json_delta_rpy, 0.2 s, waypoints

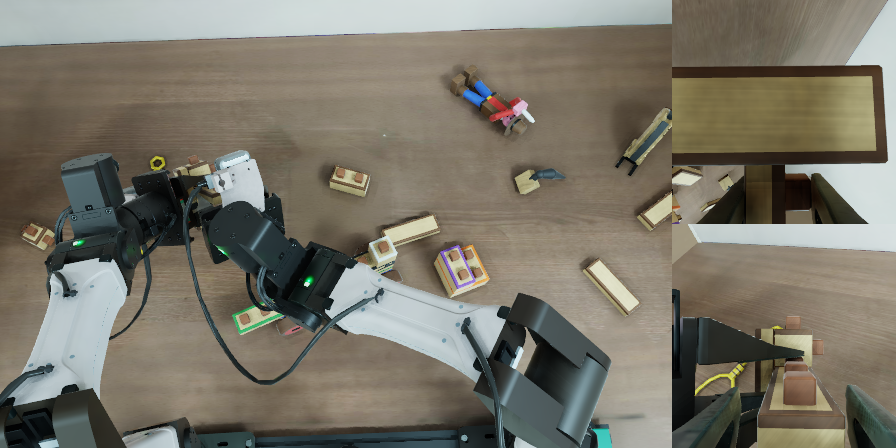R 338 178 190, 74 50 -44, 45 -86 -23, 48. L 370 211 148, 62 -52 -59, 76 24 60, 26. Camera 29 31 896, 35 -1 -94, -3 -100 0

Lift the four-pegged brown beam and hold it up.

{"right": {"position": {"x": 0.1, "y": 0.1, "z": 0.2}, "rotation": {"roll": 0.1, "pitch": 0.0, "yaw": 0.1}, "grip": 0.47}, "left": {"position": {"x": 0.2, "y": 0.0, "z": -0.1}, "grip": 0.00}}
